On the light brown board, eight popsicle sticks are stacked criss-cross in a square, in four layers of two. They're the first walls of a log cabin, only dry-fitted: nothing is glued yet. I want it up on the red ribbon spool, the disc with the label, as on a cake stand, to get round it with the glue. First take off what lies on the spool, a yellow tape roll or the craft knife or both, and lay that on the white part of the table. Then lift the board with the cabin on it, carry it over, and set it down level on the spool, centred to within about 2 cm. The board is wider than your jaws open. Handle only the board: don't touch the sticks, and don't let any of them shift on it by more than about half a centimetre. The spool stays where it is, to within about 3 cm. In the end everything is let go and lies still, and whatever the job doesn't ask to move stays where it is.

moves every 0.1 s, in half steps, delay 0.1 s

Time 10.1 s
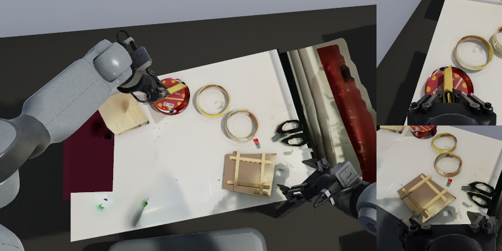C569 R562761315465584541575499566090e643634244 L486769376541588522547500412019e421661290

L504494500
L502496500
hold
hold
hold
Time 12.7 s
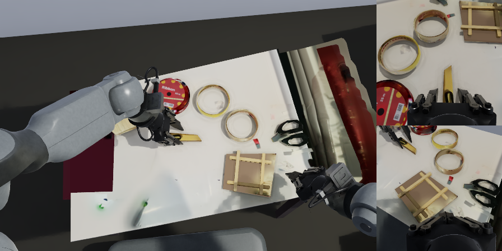C569 R561766316464584541575500566000e641637247 L496778346547588499497500400042e417662288

R500510498 L490486497
R500510498 L498472496506506503540
R500510498 L509466491512512503540
R498510498 L534468481518520502536e480488496
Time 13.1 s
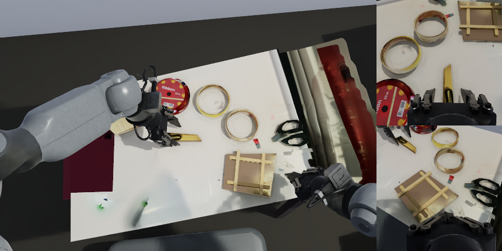C569 R561768316464584541575500566000e641638248 L495774345546589501493505400073e415660288

R500510498 L545474476522524504517e488494497
R500508498 L557474472522524502506
R500508498 L557476474522526502500
R498510498 L551482475522526504500
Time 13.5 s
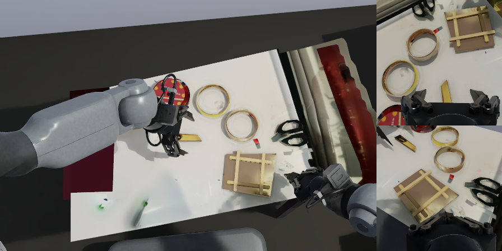C569 R561769316464584541575500566000e641639249 L504769342544590509476521405089e413657288

R498510498 L553484475522526504500
R498510498 L555492473522526504500
R500510498 L553498473522526504500
R500508498 L549504473522524504500
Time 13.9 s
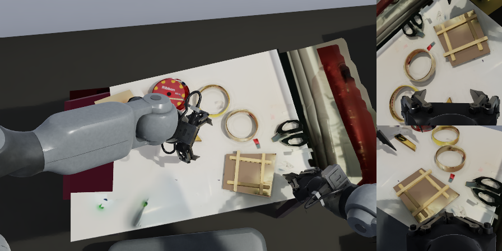C569 R560771316464584541575500566000e640640250 L515767338543589516459535416089e416656290

R500508498 L542504478520522504500e518514502
R500506498 L532504479512516503500e512516499
R500506496 L528504483510512501500
R500506498 L525502488510512501500
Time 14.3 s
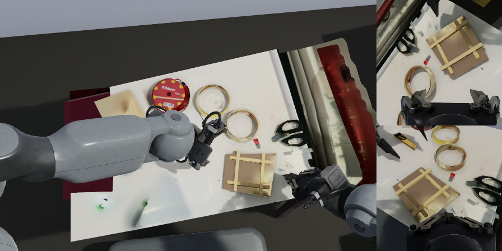C569 R560772316464584541575500566000e640641250 L521768335543588522448544426089e419657291

R500506498 L520504486508510503500
R500504498 L517502490506508503500
R500504498 L515502489506506501500
L511500495506504501500e500512496
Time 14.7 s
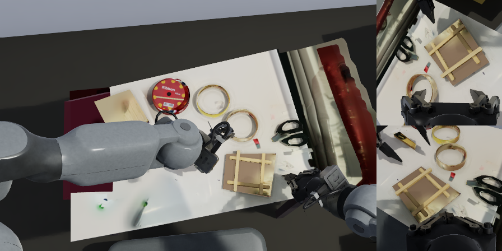C569 R560772316464584541575500566000e640641251 L525768334543587524444547432089e421658292

L509504491504506502500
L513502491502506500500
R500502500 L513502493504506500500
L509502495
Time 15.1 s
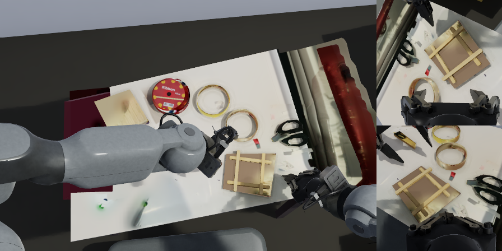C569 R560773316465584541575500566000e640641251 L527768333543587525441548435089e422659291

L505502494
L502500496e498510496
L502502496e498510496
hold
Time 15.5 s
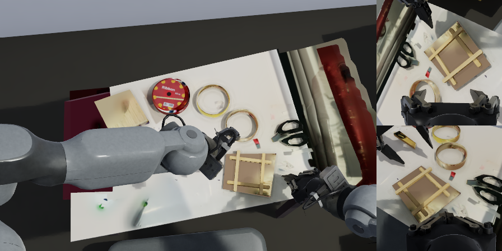C569 R560773316465584541575500566000e640642251 L527769332543587525440548436089e422660291

hold
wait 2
R498508500 L502506500
R496514500 L504512500
R492524497 L508522501
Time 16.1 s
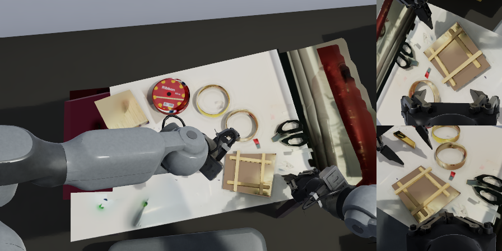C569 R560774316465584541575499566000e640642251 L527769332543587525441548436089e423661291

R490532499 L510530501
R490530499 L508528499
R492522499 L506522499e505526488
R492510499 L508510499e503524488
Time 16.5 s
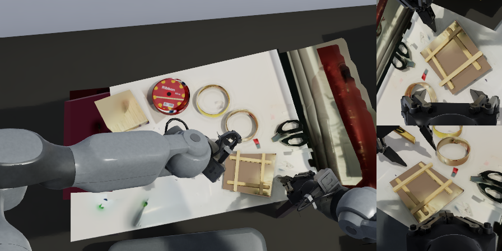C569 R559779316465584541575499566000e638646254 L529774332543587525440548436089e425664290

R492504499 L510504497
R490500501 L510500501
R488500501 L510500499
R488500503 L510500499
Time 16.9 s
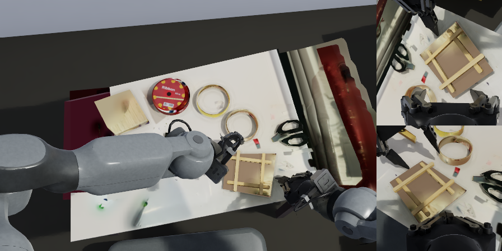C569 R557780316465584541575499566000e637647255 L531775332543587525440548436089e426667289

R486498503 L510500499
R486498503 L510500499e503516492
R486498503 L512500497e503520490
R486496503 L512496497
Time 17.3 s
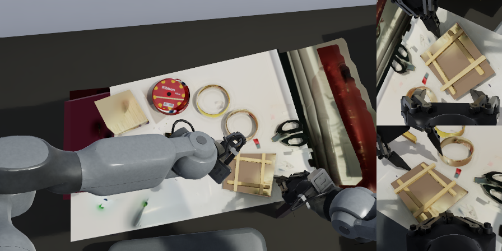C569 R556780317465584541575499566000e637648256 L532775332542587526440548436090e427668289

R488494501 L511494495
R488492501 L511492495
R488488501 L511490495
R488478501 L511480495
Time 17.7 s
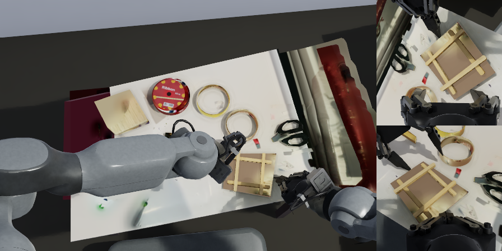C569 R556780316466585541575499566000e637647255 L532775332542587525440548436090e426669288

R487470505 L510470497
R487458507 L512460497e486500495
R489450507 L512454497e484500494
R491456509 L513460495
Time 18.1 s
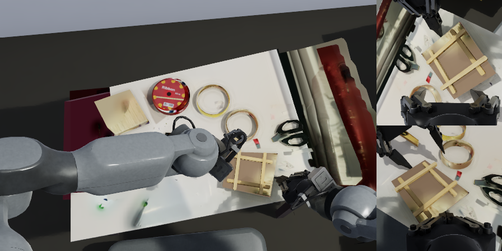C569 R556774316466585540575499566000e638645254 L531769332542587525440548435090e425667288

R489462509 L513468495
R487476507 L511480495
R487484507 L511488495
R487490507 L511494495
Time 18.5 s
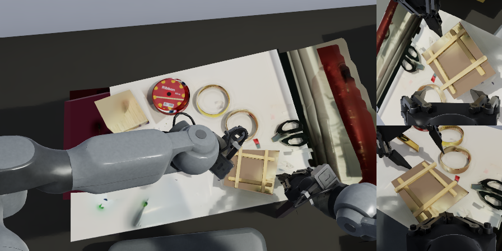C569 R556771316466585540575499566000e639643252 L532766332542587526440548436090e423667288

R487490507 L511494495
R487490505 L511494495
R487490505 L511494495
R487490505 L509496495
R487492505 L509496495
R488492503 L509496495
R488492503 L509496495
R488492503 L509496495
R486492503 L509496495
R486494503 L509496495
R486494503 L508496497
R486494501 L508496497
R486494501 L508496497
R486494503 L508498497
R477494512 L497498506
R466492523 L488498517
R447492543 L470498537
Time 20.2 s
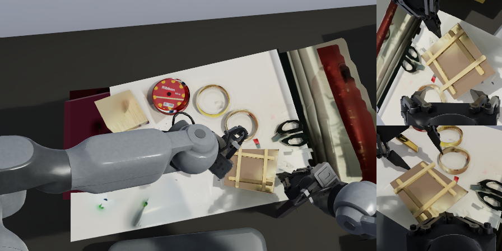C569 R555771318466585540576499565000e638644254 L530765333543587525440548436090e422666288

R436492554 L459498550
R439490550 L461496546
R439490548 L461498546e483500492
R436494552 L459498550e483502490
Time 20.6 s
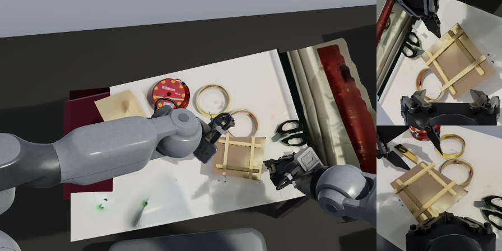C569 R547771327466585540576499565000e634649261 L522765342543587525440548436090e418664288

R434492554 L457500550
R434492554 L457500550
R434492558 L455498552
R434490556 L457498552
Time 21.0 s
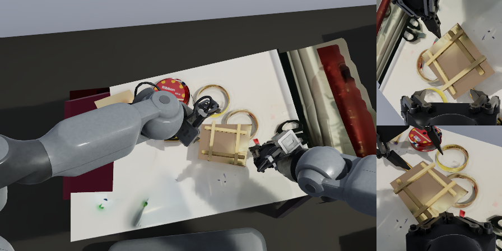C569 R538771336466585540576499565000e629654268 L513765351543587525440548436090e416663287

R434490554 L457498552
R432492555 L455500552
R434492554 L457498552e498504498
R434490554 L457498552e500506498
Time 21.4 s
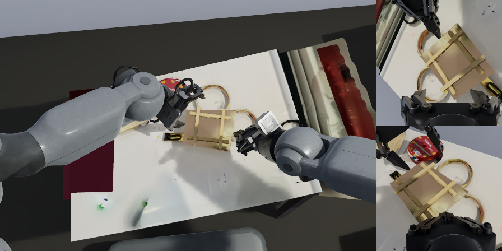C569 R528771346466585541576499565000e622659276 L503765361543587525440548436090e415662287

R434492554e450506553 L457500552
R434492552e448502553 L457502548
R436490554 L459498550
R434494554 L459498552
